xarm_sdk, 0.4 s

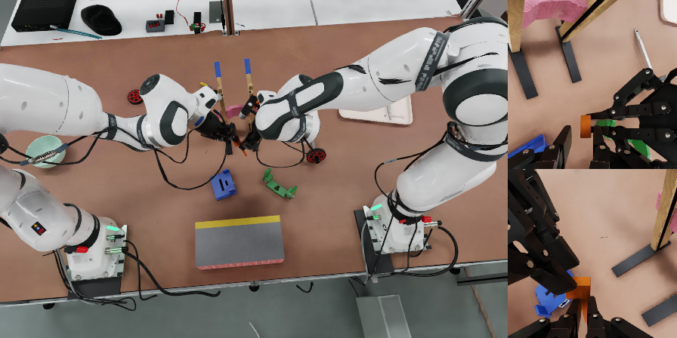R 249 -12 147, -1 53 -85, 87 -41 -27, 11. L 256 27 184, 1 -52 -85, -23 -83 51, 27. Camera -264 -18 1050, 42 -2 -91, -8 -100 -1
right.set_servo_cartesian([248.9, -12.1, 147.4, -162.6, -27.5, 56.7])
right.set_gripper_position(109)
left.set_servo_cartesian([255.7, 26.6, 183.7, 149.3, -7.5, -11.0])
left.set_gripper_position(260)

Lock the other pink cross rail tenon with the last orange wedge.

right.set_servo_cartesian([248.7, -12.5, 147.1, -162.6, -27.4, 56.7])
right.set_gripper_position(0)
left.set_servo_cartesian([254.3, 17.9, 173.9, 149.3, -7.6, -11.1])
left.set_gripper_position(262)
